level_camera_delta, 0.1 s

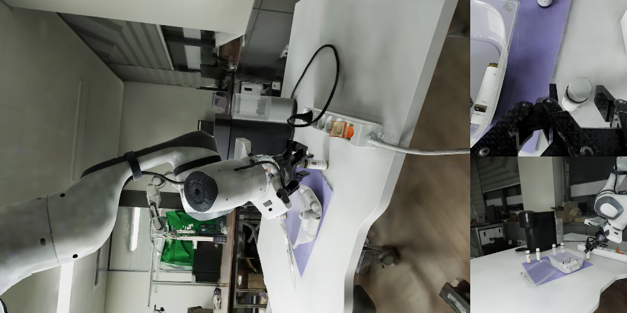R -531 252 365, -41 77 49, 78 3 62, 45. Camera 310, -81 10 57, 13 99 0

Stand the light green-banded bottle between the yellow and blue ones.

R500500500500500500495
